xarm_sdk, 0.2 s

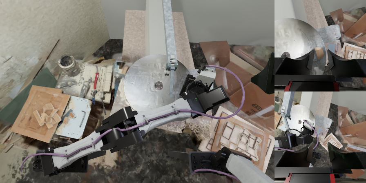R 246 -343 720, 64 17 -75, 26 -97 0, 54. L 314 -235 439, 79 -19 -59, -25 -97 -2, 50. Camera 61 16 1135, 31 -1 -95, 1 -100 1
right.set_servo_cartesian([246.2, -343.1, 719.9, 179.9, -41.1, 14.9])
right.set_gripper_position(523)
left.set_servo_cartesian([313.9, -235.2, 438.8, -178.0, -54.0, -16.4])
left.set_gripper_position(488)

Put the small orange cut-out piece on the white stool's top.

right.set_servo_cartesian([246.1, -343.1, 719.8, 179.9, -41.1, 14.9])
left.set_servo_cartesian([313.4, -233.2, 437.0, -177.4, -53.8, -16.8])
left.set_gripper_position(499)
